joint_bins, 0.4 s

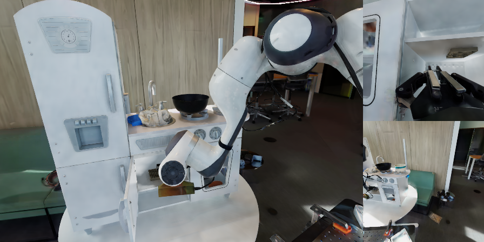R joints 12 46 20 -106 -115 121 143, 677 230 60, 81 -36 -47, 41 91 0, 20. Camera -4 536 518, 84 -45 -31, -48 -88 -3

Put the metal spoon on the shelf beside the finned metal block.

127 136 126 137 126 130 126 0
